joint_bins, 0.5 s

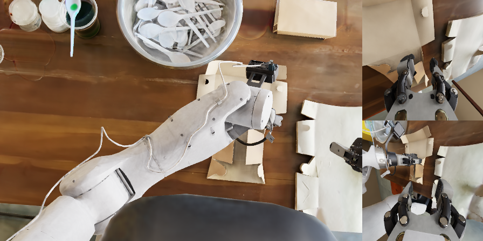R joints -126 -39 127 -124 1 5 65, 302 -319 187, 42 51 -75, 7 -84 -54, 60. L joints 46 -106 -36 -57 42 38 -64, 371 -179 49, 8 -36 -93, -18 -92 34, 36. Camera 193 13 1047, 16 1 -99, 9 -100 0

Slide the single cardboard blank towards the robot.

128 128 128 128 128 128 128 128 127 124 127 138 127 123 133 0
